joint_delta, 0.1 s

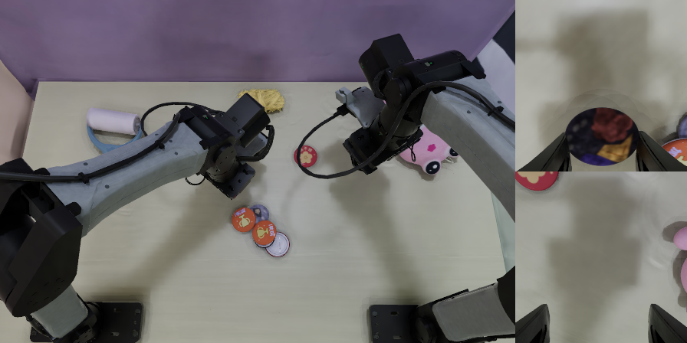R joints 19 99 79 -70 0 -15, 296 -209 122, -1 0 -100, 56 -83 -1, 64. L joints -43 112 77 -51 0 -3, 271 54 44, 5 -6 -100, -65 -76 1, 43. Camera 63 -12 744, 30 1 -95, 1 -100 -1

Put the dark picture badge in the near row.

R500500500500500500501 L505531493509498500495
